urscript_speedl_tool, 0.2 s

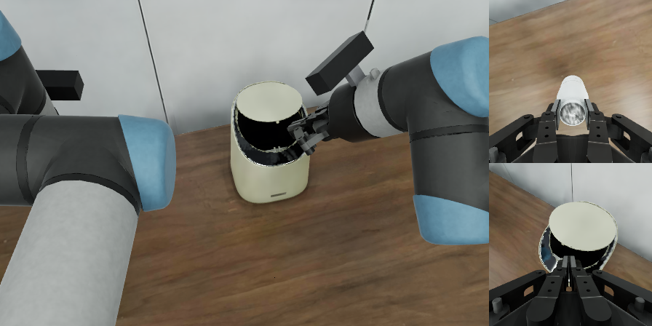R 81 584 409, -48 80 35, 65 5 76, 1. L -240 594 313, 0 100 0, 100 0 -1, 29. Camera 780, 0 86 52, 100 0 0

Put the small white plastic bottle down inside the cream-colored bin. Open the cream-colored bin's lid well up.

speedl(in_tool([-0.012, 0.016, -0.054, 0.29, 0.35, -0.36]), a=5) # right
rq_move(255) # right
speedl(in_tool([0.003, 0.008, -0.057, 0.00, 0.00, 0.00]), a=5) # left
rq_move(255) # left
